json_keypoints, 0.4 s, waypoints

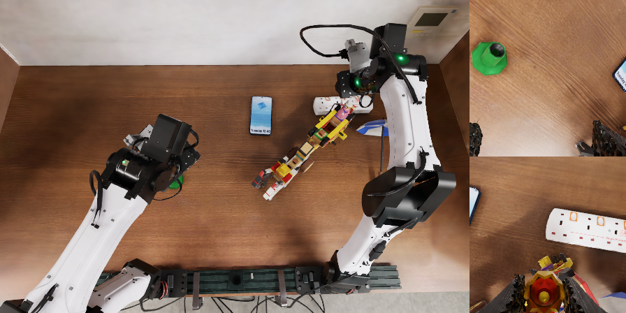R 492 -290 224, 50 8 -86, 18 -98 2, 23. L 273 155 224, 45 -2 -89, 60 -73 32, 74. Camera 14 29 860, 39 -2 -92, -2 -100 1
{"right": {"points": [432.8, -299.7, 327.8, 488.5, -269.3, 223.7, 496.2, -311.6, 224.4]}, "left": {"points": [219.3, 157.5, 331.2, 301.8, 120.4, 239.4, 245.1, 189.3, 209.0]}}

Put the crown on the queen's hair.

{"right": {"points": [403.6, -321.8, 344.5, 463.1, -292.2, 242.6, 470.4, -331.6, 243.3]}, "left": {"points": [219.2, 157.4, 331.2, 301.7, 120.4, 239.4, 245.3, 189.2, 209.1]}}
